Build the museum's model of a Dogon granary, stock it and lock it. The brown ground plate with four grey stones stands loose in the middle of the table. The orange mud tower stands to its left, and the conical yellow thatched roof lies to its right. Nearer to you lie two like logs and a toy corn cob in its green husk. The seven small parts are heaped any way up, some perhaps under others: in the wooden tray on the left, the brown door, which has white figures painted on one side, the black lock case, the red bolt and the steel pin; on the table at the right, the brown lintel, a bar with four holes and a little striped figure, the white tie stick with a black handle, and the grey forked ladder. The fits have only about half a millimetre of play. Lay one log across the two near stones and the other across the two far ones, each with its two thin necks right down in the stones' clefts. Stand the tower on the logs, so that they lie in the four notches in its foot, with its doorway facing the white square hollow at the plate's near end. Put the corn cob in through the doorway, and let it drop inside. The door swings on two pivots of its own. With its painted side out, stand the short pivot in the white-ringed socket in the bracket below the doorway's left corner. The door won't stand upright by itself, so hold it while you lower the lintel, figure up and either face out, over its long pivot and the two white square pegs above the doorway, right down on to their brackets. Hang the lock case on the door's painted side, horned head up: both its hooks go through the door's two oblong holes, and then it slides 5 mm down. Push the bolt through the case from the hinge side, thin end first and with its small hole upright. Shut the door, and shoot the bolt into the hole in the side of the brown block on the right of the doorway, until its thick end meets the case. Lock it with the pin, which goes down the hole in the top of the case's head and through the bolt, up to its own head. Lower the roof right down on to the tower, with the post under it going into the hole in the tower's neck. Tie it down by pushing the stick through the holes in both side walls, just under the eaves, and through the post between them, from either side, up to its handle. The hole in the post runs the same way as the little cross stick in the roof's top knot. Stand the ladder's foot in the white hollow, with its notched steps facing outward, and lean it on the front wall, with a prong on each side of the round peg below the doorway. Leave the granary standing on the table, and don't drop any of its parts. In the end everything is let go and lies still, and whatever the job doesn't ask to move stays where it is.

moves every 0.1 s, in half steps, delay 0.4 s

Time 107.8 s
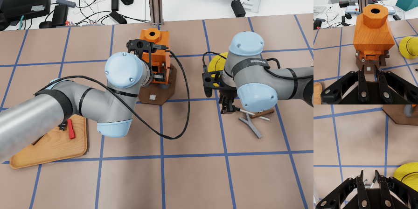C565 R556678332503599489500511599042 L485656355507587549599501485035

R545500501491488502500 L453504482495498504500
R545500501491488502500 L452506483495498504500
R545500501493488504500 L452506483495498504500
R543500501493490504500 L456504485
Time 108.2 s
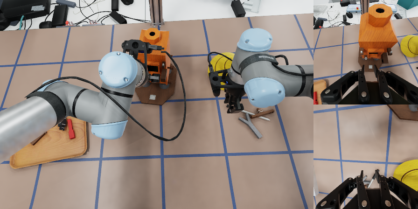C565 R561678332502599486495514599042 L481654353506588547599502485035

R543502501493490504500 L459506485494498502500
R543502501493490504500 L459506485494498502500
R543502501493490504500 L456506485494498502500
R543500501493488504500 L455508483494498502500
